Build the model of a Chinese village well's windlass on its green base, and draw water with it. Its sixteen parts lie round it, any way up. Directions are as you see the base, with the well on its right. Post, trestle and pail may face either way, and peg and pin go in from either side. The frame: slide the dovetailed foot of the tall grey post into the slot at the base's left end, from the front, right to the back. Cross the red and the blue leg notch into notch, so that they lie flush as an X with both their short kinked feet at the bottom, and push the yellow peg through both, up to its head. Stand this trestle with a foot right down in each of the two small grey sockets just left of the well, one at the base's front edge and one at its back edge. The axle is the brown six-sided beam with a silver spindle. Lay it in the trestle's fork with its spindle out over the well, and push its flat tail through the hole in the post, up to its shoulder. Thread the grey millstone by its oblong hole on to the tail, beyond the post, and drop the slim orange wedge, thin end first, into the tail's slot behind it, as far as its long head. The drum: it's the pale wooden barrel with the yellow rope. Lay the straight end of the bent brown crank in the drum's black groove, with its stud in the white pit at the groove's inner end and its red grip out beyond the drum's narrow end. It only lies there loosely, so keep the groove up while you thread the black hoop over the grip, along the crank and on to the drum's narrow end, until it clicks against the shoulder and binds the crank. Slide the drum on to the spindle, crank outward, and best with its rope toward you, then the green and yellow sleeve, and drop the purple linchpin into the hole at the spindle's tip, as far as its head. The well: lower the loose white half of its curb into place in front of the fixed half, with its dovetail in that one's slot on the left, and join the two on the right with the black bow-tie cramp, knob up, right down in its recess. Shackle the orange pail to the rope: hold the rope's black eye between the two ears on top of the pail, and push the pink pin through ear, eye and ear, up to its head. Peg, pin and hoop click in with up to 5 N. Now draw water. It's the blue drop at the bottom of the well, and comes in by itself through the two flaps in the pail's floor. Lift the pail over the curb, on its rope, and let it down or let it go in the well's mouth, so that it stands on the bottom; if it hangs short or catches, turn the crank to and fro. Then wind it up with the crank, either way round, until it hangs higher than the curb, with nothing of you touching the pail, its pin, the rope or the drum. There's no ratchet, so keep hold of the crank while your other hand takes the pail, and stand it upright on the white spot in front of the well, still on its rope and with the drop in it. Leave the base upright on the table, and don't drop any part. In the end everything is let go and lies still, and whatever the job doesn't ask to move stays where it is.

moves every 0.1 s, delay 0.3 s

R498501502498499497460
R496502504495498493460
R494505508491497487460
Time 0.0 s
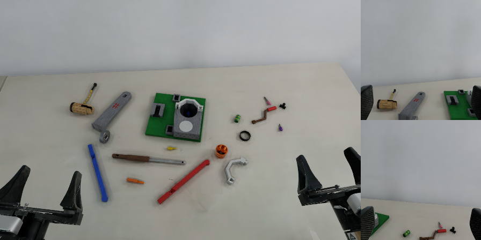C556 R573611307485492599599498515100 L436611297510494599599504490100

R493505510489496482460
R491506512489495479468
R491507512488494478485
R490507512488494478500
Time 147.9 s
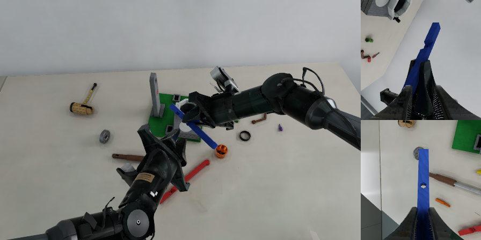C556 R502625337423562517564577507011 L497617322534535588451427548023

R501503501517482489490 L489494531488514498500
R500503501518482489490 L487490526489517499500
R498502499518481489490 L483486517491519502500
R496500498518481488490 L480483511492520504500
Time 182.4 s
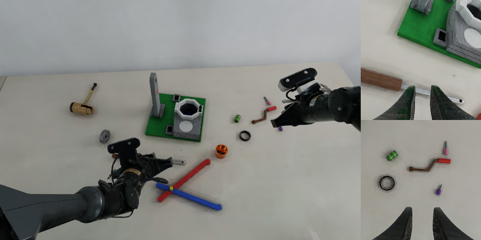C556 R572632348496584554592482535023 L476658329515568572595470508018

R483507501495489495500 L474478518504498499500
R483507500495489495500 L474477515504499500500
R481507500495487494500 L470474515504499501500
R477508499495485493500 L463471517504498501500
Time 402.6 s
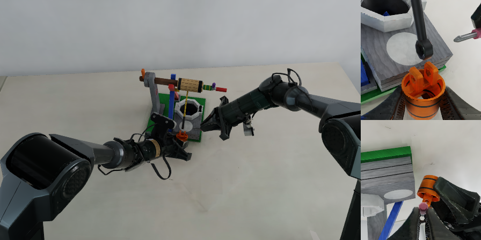C556 R516656349428569493488478403008 L501668346556563554579480442036

R495500502500502497493 L502494504
R499500502 L501494504
R502500502 L501492505
R503501502 L501491506
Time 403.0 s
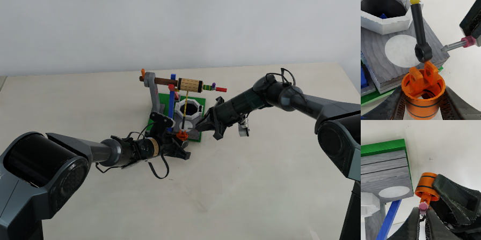C556 R512655349428570494485476404008 L501667346559562552577477440036

R503501502 L501490507
R502500502 L500491507
L499493506
L498496505
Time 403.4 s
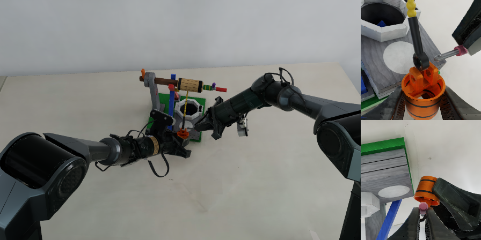C556 R512655349429571494485476404008 L502664347560561552576477439036

L498498504
L498500503
L499500503
L499500503
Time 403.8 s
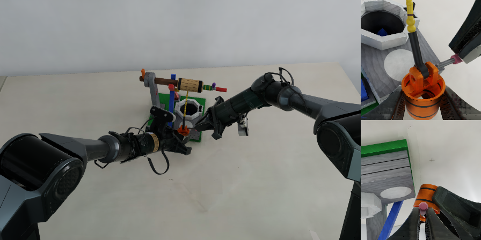C556 R512656349430571494485477404008 L502663348560561552576477439036

L499500503
L499500502
hold
hold
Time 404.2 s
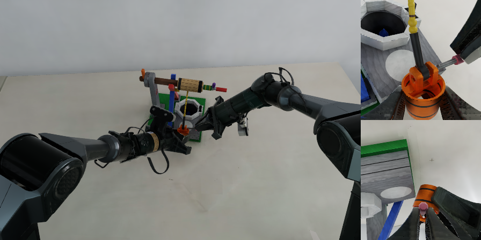C556 R512656349430571494485477404008 L502663349560561552576477439036

hold
hold
R499499499
R498498499
R498499499
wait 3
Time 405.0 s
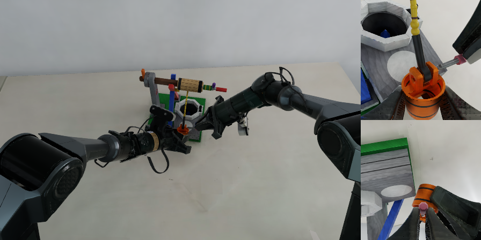C556 R512655349430571495484477404008 L501663349560561552576477440036

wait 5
R499500500501500499493
R497501501
R496501501
R496500501
R496500502
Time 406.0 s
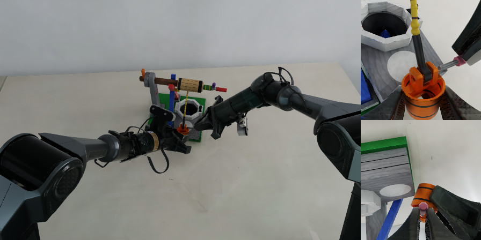C556 R511655349430571495484478404008 L501663349560561552576477440036

R495500502
R493501502
R491501502
R490501501 L501500498
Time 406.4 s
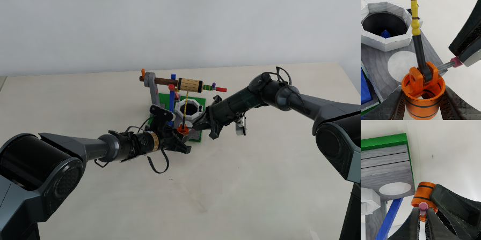C556 R510655349430572496484479404008 L501663349559561552576477440036

R489501501 L502500498
R488501500 L502500498
R488501500 L502500498
R489501500 L502500498
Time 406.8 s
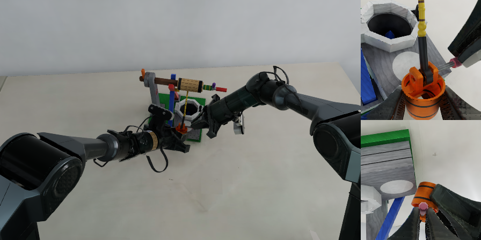C556 R508655350431572496484479404008 L500663350559561553577477440036

R488501501 L502500498
R491501500
R494501500
R497501500
